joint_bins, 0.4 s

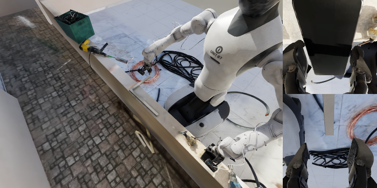R joints -97 -42 89 -83 -48 -15 69, 246 -483 110, -1 1 -100, 23 -97 -1, 69. L joints 95 -47 -78 -89 40 16 -65, 252 418 112, 3 0 -100, 19 -98 0, 72. Camera 742 273 1092, -26 -47 -84, -87 49 0

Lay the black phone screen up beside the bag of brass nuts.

128 128 128 128 128 128 128 149 124 131 125 160 122 100 139 68
